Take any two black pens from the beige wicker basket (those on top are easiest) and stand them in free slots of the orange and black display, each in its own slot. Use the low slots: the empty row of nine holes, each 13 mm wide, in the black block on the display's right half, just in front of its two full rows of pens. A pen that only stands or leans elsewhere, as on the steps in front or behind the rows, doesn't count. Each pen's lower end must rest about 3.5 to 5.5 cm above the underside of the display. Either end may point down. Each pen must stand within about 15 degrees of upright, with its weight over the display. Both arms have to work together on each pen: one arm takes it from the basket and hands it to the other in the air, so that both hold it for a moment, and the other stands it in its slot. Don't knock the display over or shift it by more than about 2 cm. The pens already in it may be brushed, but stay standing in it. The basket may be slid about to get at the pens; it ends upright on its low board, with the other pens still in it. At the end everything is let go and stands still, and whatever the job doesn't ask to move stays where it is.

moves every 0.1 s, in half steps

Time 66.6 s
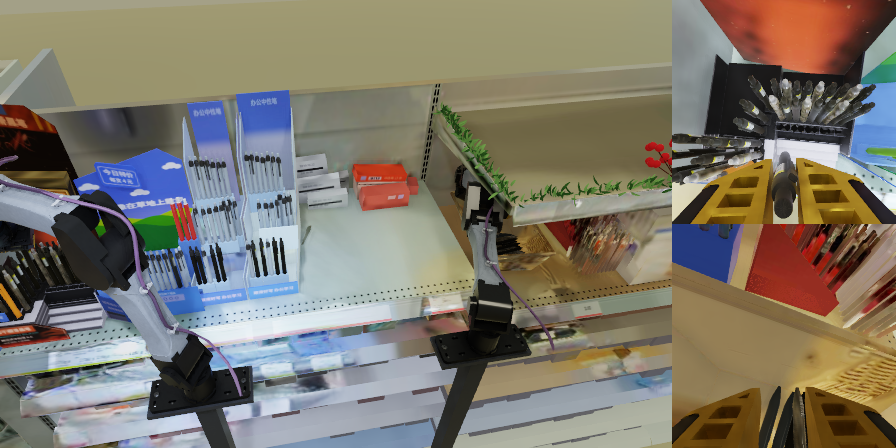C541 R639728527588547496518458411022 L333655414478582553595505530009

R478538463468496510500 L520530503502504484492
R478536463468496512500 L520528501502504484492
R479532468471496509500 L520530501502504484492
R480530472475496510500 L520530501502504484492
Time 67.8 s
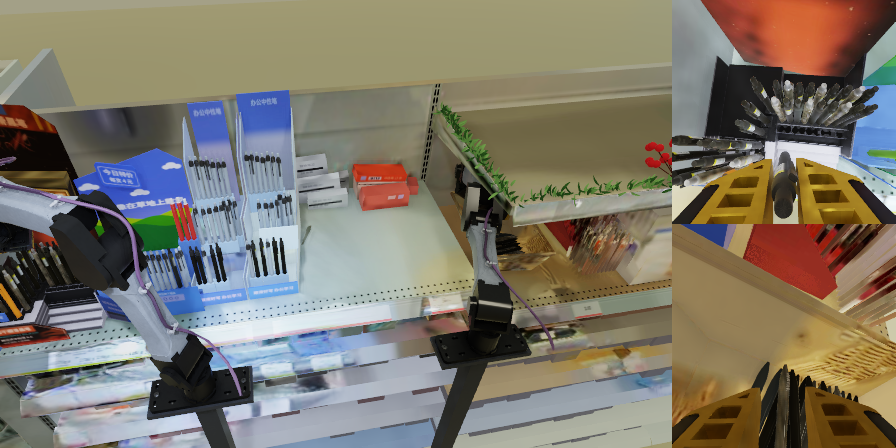C541 R636728524583555492524452416022 L332655414478581554595505531009

R491542477482498499500 L524532502500504484492
R493538480484498500500 L524532502500504484492
R492534483486498498500 L523528500500504484492
R492534483486498498500 L518522501499504487492
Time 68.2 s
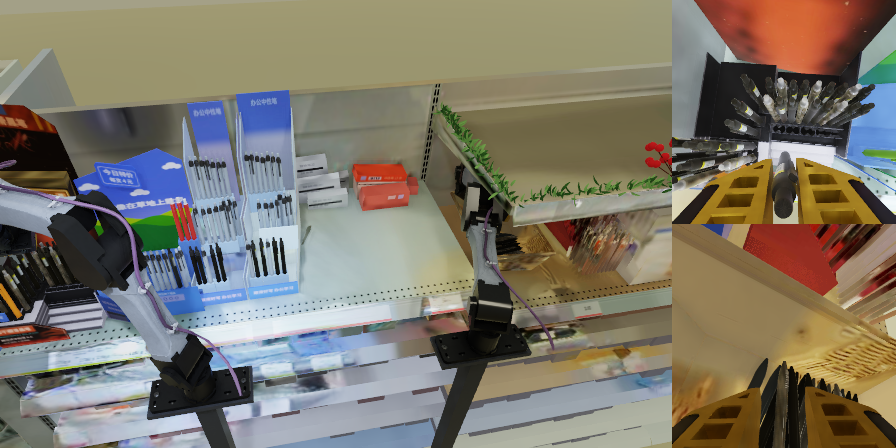C541 R636729523583555492525451417022 L333658415482582555595501530009

R492534483486498498500 L517514498499502489492
R494534484486498498500 L517510496498502491492
R494534484486498498500 L517508496498502491492
R494530484486498498500 L517508496498502491492
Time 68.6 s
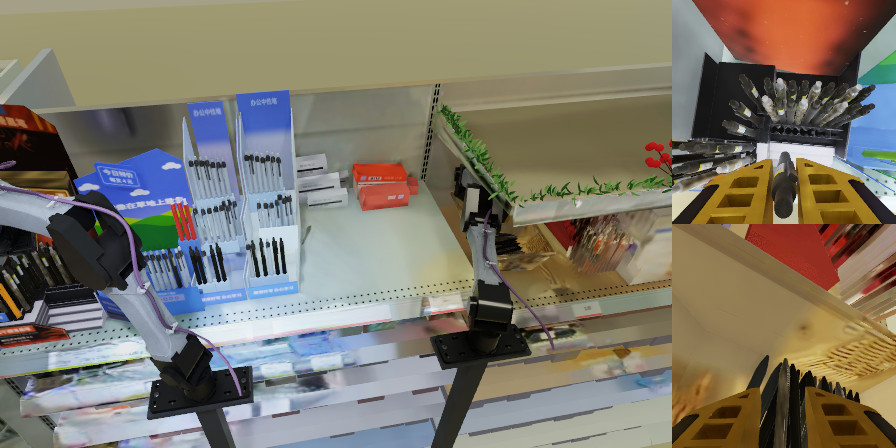C541 R635731523583555491525450417022 L333658415482582555595501530009

R495522486488498499500 L517508496498502493492
R495518488490498498500 L517508496498502493492
R497518489490498498500 L516508496498502493492
R497518489490498498500 L516508496498502493492
R497518489490498498500 L516506496498502493492
R497516489490498498500 L516506496498502493492
R497516489490498498500 L516506496498502493492
